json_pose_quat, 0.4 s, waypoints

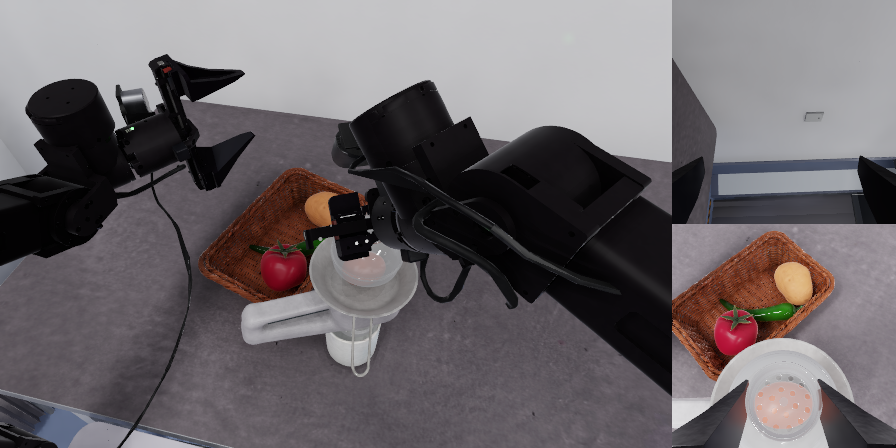R 285 -45 285, 59 32 -74, 44 -90 -4, 40. L 406 136 329, 73 -68 3, -3 0 100, 87. Camera -24 -58 631, 65 11 -75, 17 -99 0
{"right": {"position": [0.285, -0.045, 0.285], "rotation": [0.101, -0.911, -0.202, -0.346], "gripper": 0.040}, "left": {"position": [0.406, 0.136, 0.329], "rotation": [0.654, 0.644, 0.270, 0.291], "gripper": 0.087}}

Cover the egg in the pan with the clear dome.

{"right": {"position": [0.286, -0.043, 0.249], "rotation": [0.109, -0.910, -0.199, -0.347], "gripper": 0.000}, "left": {"gripper": 0.088}}
